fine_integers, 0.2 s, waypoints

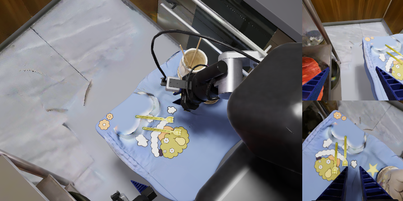R 322 -127 145, 41 35 -84, 63 -78 -2, 27. L 232 223 206, 80 -11 -60, -12 -99 1, 103. Camera 126 197 1347, 20 -21 -96, -73 -69 0
32230,-12681,14507,-26766,-9369,-7707,2738,23227,22325,20551,27426,-1622,13781,10340

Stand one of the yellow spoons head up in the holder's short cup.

31285,-10700,9414,-26973,-9186,-7717,2772,23228,22325,20552,27426,-1622,13781,10340
